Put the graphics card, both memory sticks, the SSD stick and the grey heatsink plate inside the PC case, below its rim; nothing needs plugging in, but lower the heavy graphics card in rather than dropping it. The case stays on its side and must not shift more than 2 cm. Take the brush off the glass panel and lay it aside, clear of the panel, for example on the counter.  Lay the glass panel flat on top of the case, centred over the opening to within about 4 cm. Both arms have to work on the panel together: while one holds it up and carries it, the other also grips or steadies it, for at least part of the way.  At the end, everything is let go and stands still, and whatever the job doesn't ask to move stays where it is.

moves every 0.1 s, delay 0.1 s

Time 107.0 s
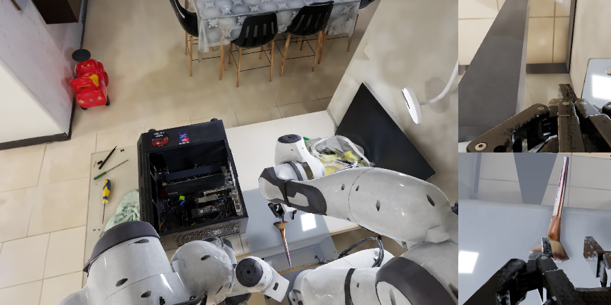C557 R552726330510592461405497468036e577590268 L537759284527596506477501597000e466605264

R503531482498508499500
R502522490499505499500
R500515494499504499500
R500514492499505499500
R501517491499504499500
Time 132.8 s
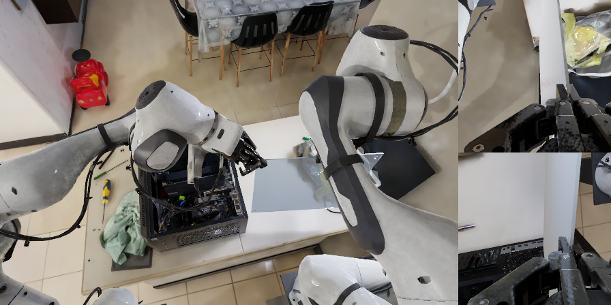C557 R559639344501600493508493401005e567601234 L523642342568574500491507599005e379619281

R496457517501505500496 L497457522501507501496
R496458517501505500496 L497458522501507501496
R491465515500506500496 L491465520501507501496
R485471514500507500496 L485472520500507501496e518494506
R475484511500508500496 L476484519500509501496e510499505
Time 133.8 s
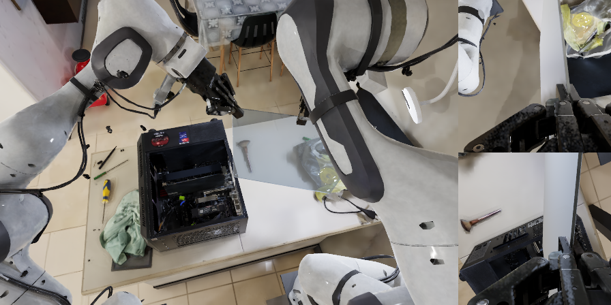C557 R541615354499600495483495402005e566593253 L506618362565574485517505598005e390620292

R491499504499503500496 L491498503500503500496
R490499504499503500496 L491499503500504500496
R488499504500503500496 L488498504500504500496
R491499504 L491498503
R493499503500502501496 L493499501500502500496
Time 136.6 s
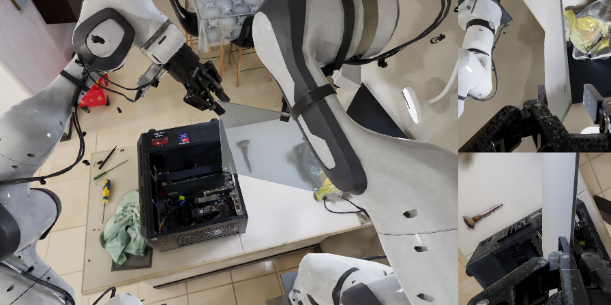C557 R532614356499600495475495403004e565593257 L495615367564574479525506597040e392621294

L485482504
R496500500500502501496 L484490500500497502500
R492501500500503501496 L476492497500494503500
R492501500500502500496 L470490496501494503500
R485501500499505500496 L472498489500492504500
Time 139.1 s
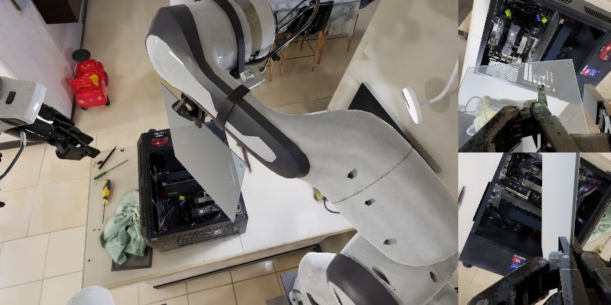C557 R479618354490599494425489434004e560591276 L420619336530593520439503579040e364618229

R475501501499507501496 L471515487499490503500
R475500501499508501496 L472516488498490503500
R474500500500508501496 L472517488498490503500
R474502500500507500496 L472519489498491503500
R474502500500507500496 L472520490498491502500
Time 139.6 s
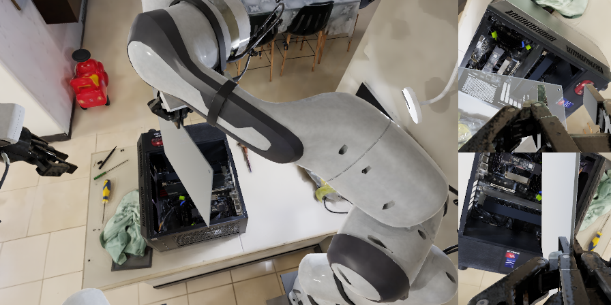C557 R467619353488599494417486446004e560592286 L405627330521595522425502566040e363623217

R474501501499507501496 L473521491498491502500
R484499501500504501496 L483513494499495501500
R484499500500504501496 L484513494499495501500
R481499499500507500496 L478517494498493502500
R472501498499507501496 L472523491497492502500
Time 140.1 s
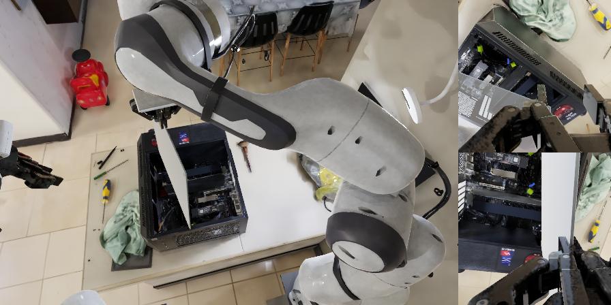C557 R457619354487599495411486456005e558595296 L393635325515597521417501556040e363627209

R481501500499504501496 L482514493499495501500
R485499501500504501496 L483513494499495501500
R482498498501506500496 L478517494498493502500
R474500496500507501496 L473522491498492501500
R481501499500504501496 L482514493499494501500
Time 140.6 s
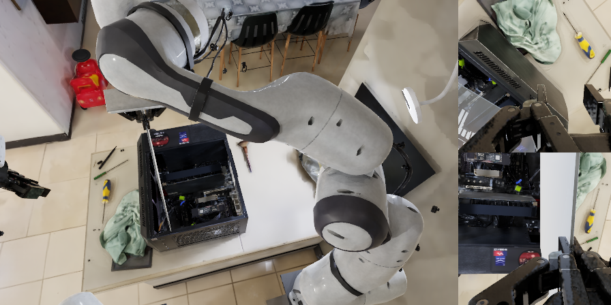C557 R446620353485599495407484467005e552599304 L380644321510598518411501545040e364630203

R488498502500503501496 L487511496499495501500
R489497500500504500496 L489510498499496501500
R486499496500503501496 L487511497499496501500
R488500498500502501496 L488509496499497501500
R493498500 L492507497499497501500
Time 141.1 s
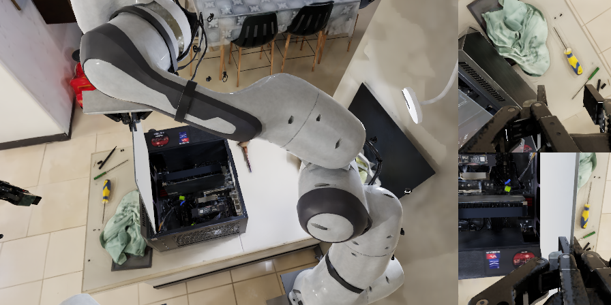C557 R439621353484599495405483474005e545604308 L373650318508598517407501537040e365633199

R493499499500501500496 L494506499
R492500498500502501496 L494505499500498500500
R493499499 L494505498
R494498499501501501496 L494505498500498500500
R493498498 L495506499
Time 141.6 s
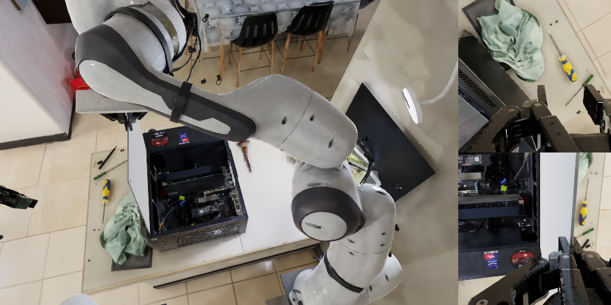C557 R436621353483599496404483477005e543605309 L369652317507598517406501534040e366633197

R495499498 L497504500500499501500
R497498499 L499502500
hold
R499498499
R498499498
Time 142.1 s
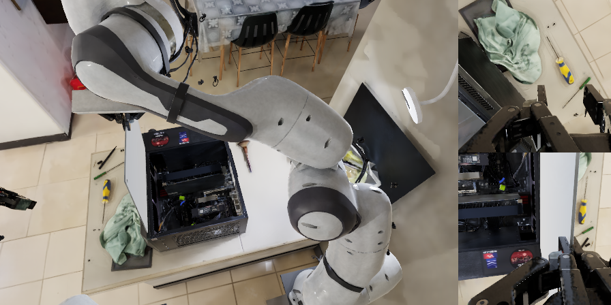C557 R435621353483599496404483478005e541606309 L368653317506598516405500533040e366634197

R498499498
R498499499
hold
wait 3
R507504501499501502496
R513507503498501505496
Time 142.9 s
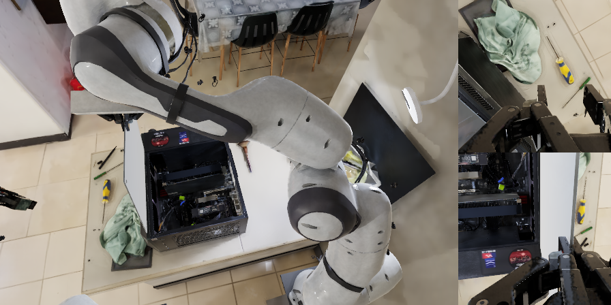C557 R435621353482598496404482477005e543605308 L368654317505598517405500533040e366634196

R520510504499500506496
R519511502499500506496
R515511500499500506496
R515510502498500506496
R519510504499501507496
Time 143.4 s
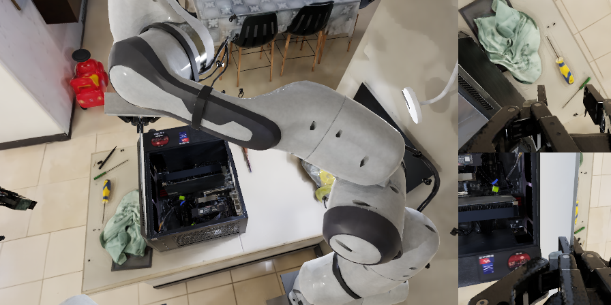C557 R443625355472596494407472477005e557595296 L368654317505598517405500533040e366634196

R520510503498501508496
R525513505498501510496
R528514506497500511496
R530515508497501513496
R529517507497501512496
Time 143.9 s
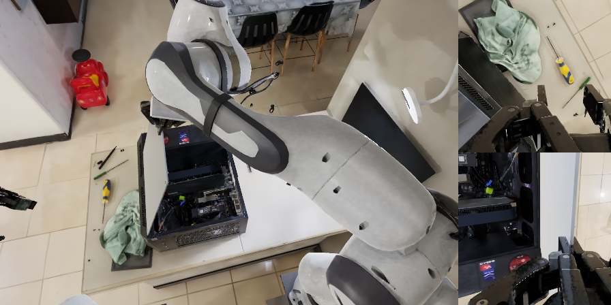C557 R455631357457590490413456479005e560591274 L368654317505598517405500533040e366634196

R528519505497501512496
R528520505497501512496
R529521505497501512496
R528521505497501512496
R527523505497500512496
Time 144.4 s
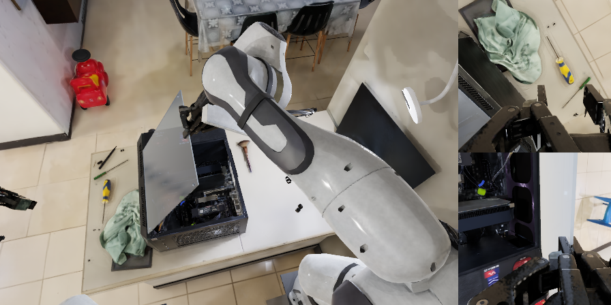C557 R469640361440579486424438482005e562592263 L368654317505598517405500533040e366634196

R526525504497500511496
R525525504497501511496
R524525503497501511496
R524526503497501511496
R524527503497500511496
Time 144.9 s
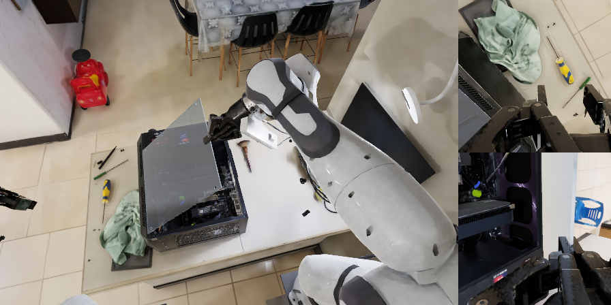C557 R482652364426564483437424485005e565592262 L368654317505598517405500533040e366634196

R522528503497500511496
R521528503497500512496
R520528503497501512496
R520528503497501511496
R519529503497500511496
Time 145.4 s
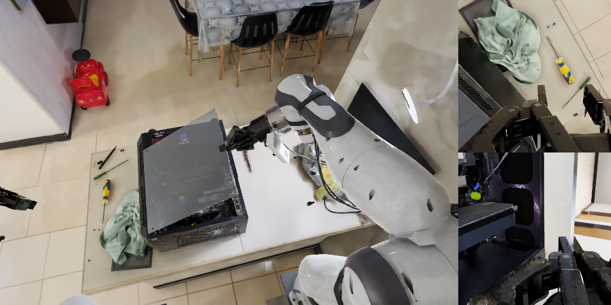C557 R493667366414548480454412489005e568590270 L368654317505598517405500533040e366634196

R518529503497500511496
R516530503497500512496
R516530502497501512496
R514527502497501511496
R513525502497501510496
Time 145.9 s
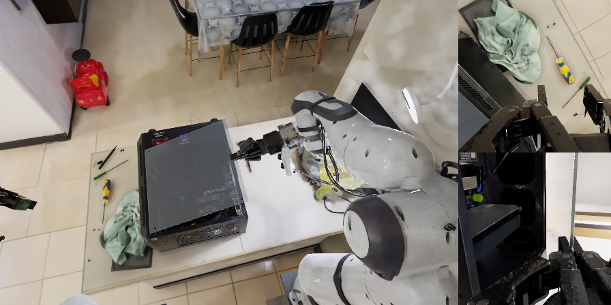C557 R501683368407529478472404493005e572591287 L368654317505598517405500533040e366634196

R510520501498500508496
R508517501498500507496
R507515500498500506496
R507516500498500507496
R507517500498501507496
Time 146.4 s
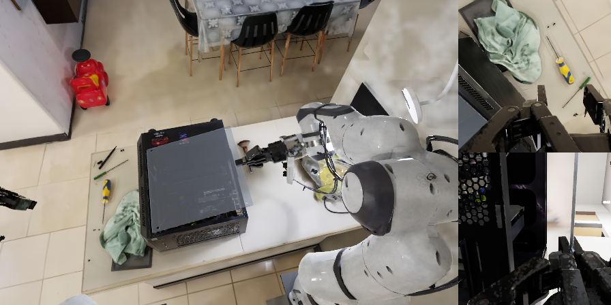C557 R505693369404517477484401495005e576595302 L368654317505598517405500533040e366634196

R507517500498501507496
R505514500498501506496
R503511500498500506496
R503510500498500505496
R503505499498500503496
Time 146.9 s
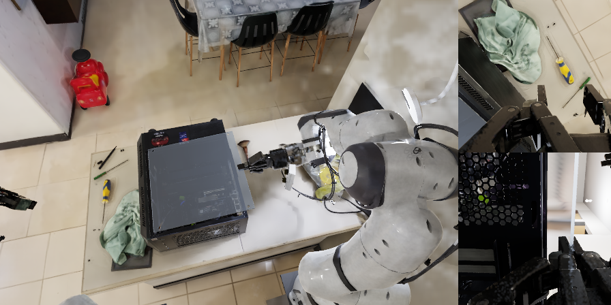C557 R506702370403507477494400498005e579600314 L368654317505598517405500533040e366634196

R502502498499500502496
R502503498499500502496
R502506498498500503496
R502507498498500504496
R502506498498500504496
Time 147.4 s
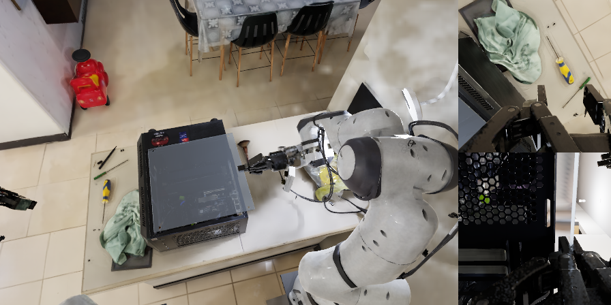C557 R507705370403503477497400499005e581603319 L368654317505598517405500533040e366634196

R502503498
R502500498
R502501498
R502501498
R502501498
R502501498
R502501498
R502501498
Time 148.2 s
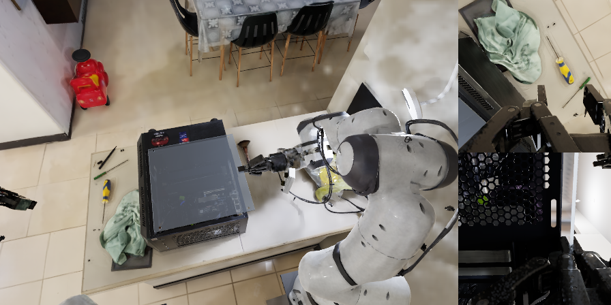C557 R507706370403500477500400500005e581605321 L368654317505598517405500533040e366634196

R501501498
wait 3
R499501497
R497501496
R496501494
R495501494
R495501495
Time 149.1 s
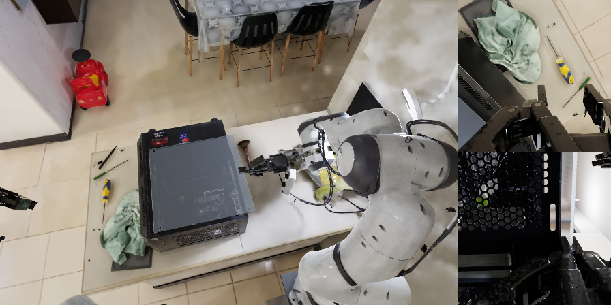C557 R507706369403500477500400500005e581605321 L368654317505598517405500533040e366634196

R495501496
R495501497501500500526
R495501497501500500526
R502499498500500500524
R511496505500500500515
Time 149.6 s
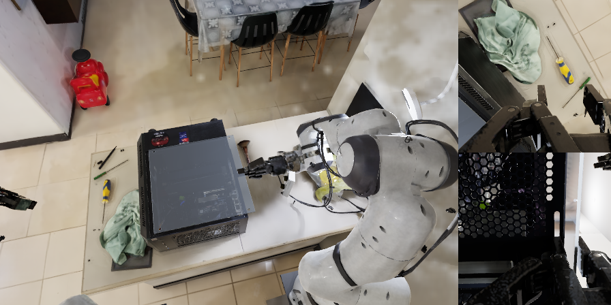C557 R506707367403500477500400500020e581604321 L368654317505598517405500533040e366634196

R517495505500500500506
R516496504
R509494501
R504491501
R500488500
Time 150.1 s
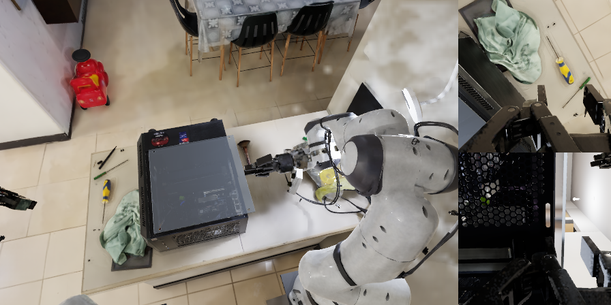C557 R513704369403500478500400500031e583604320 L368654317505598517405500533040e366634196

R499488500
R496491499
R493495499
R490498499
R490499499
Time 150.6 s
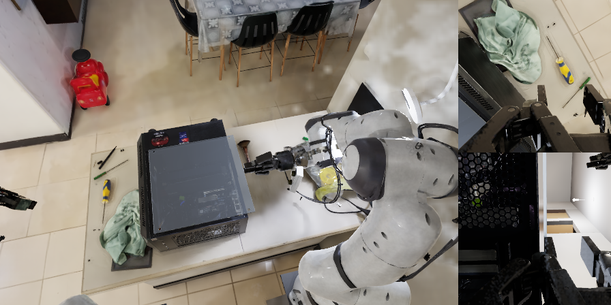C557 R512701369403500477500400500031e582602317 L368654317505598517405500533040e366634196

R488499499
R485499498
R483499498
R483499498
R487498498
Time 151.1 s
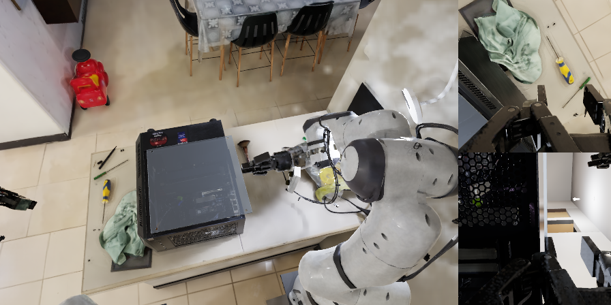C557 R510701369403501478499400500031e581602316 L368654317505598517405500533040e366634196

R490498498
R492498499
R493498499
R493498499
R493498499
R493498499
R493498499
R493498499
R502492501
R512485503
R522480505
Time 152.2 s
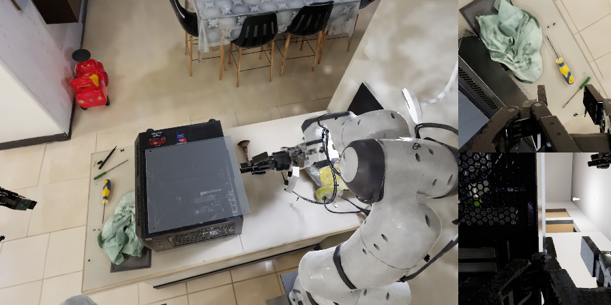C557 R509700369403501478499400500031e581601316 L368654317505598517405500533040e366634196

R527482505
R523484504
R521484504
R512489503
R504495501
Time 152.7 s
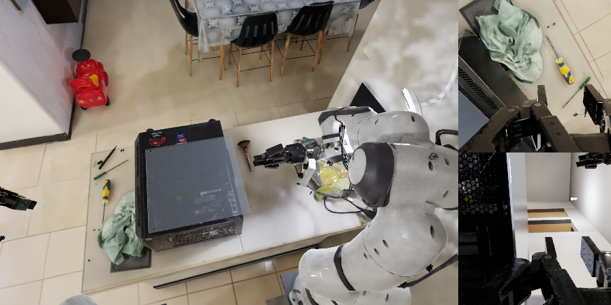C557 R521691372403500478500400500031e583599311 L368654317505598517405500533040e366634196

R497501499
R498501500
hold
hold
hold
